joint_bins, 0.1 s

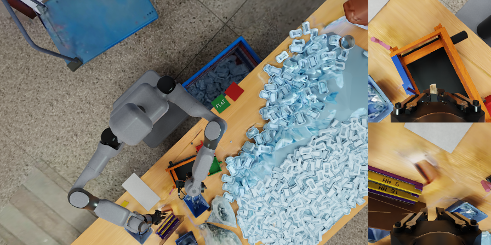R joints -111 -19 67 92 -97 38 22, 561 -364 128, 47 29 -84, -52 85 1, 15. L joints 133 84 -101 -75 -30 17 75, 475 -90 127, -6 -6 -100, -70 71 0, 11. Camera 153 167 2011, 3 -2 -100, 69 72 1

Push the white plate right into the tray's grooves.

135 147 120 135 140 120 121 47 128 128 128 128 128 128 128 0
